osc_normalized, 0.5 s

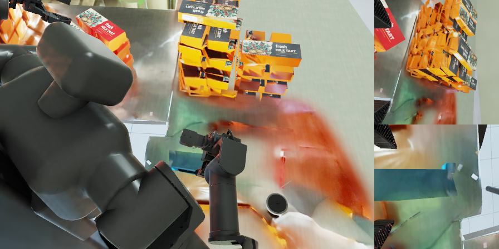R 325 -62 138, -2 34 -94, 84 51 17, 105. L 269 541 489, 71 -41 -57, -51 -86 -2, 105. Camera -30 -362 1115, 37 39 -85, 73 -68 0

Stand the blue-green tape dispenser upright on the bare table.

[-0.014, 0.078, -0.041, -0.058, 0.008, 0.082, -1.00, 0.000, 0.000, 0.000, 0.000, 0.000, 0.000, -1.00]
